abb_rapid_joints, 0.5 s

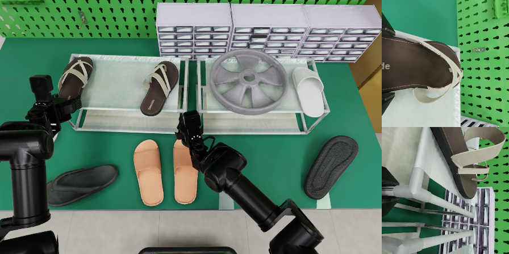R joints -32 -13 50 -82 -44 23 -33, 625 26 140, 89 24 -37, 27 -96 1, 12. L joints -28 30 3 -90 22 62 -6, 651 439 223, 84 6 -54, 3 -100 -5, 74. Camera 153 1 969, 46 0 -89, 2 -100 1
T_ROB_R: MoveAbsJ [-31.8,-13.0,50.3,-81.7,-44.3,22.5,-33.0], vmax, fine, tool0;
T_ROB_R: g_MoveTo 12.0;
T_ROB_L: MoveAbsJ [-27.5,30.1,3.1,-89.6,21.6,61.9,-5.8], vmax, fine, tool0;
T_ROB_L: g_MoveTo 74.4;

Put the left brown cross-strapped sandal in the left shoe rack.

T_ROB_R: g_MoveTo 0.0;
T_ROB_L: MoveAbsJ [-7.1,23.1,22.7,-122.7,27.9,75.9,2.1], vmax, fine, tool0;
T_ROB_L: g_MoveTo 33.4;
